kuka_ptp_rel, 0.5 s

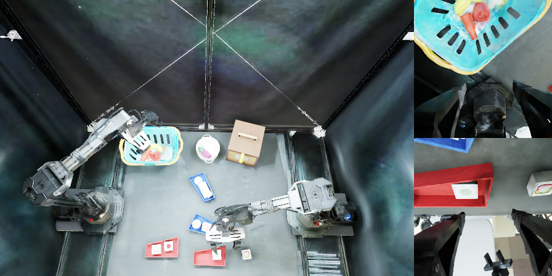R joints 7 16 16 33 60 77, -164 -85 73, -47 -4 -88, 7 -100 1, 60. L joints 47 -11 9 0 94 -3, 209 284 254, -2 2 -100, -66 -75 0, 62. Camera -222 7 1252, 43 -1 -90, 1 -100 2

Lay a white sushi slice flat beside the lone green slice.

R: PTP_REL {A1 8.49, A2 -11.12, A3 14.20, A4 -12.86, A5 -5.15, A6 10.17}
R: GRIP(61.8)
